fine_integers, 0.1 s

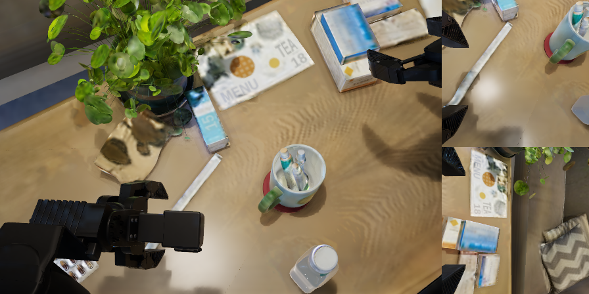R 429 -385 222, 76 2 -64, 3 -100 0, 108. L 374 59 102, 8 -34 -94, -82 51 -26, 79. Camera 161 68 882, 33 -18 -92, -48 -88 0
42926,-38516,22173,-28363,-356,-13188,10800,37387,5947,10248,14155,-26459,5281,7883

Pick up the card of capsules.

42909,-38500,22158,-28350,-352,-13182,10708,37917,9450,9865,15661,-25087,5530,8324
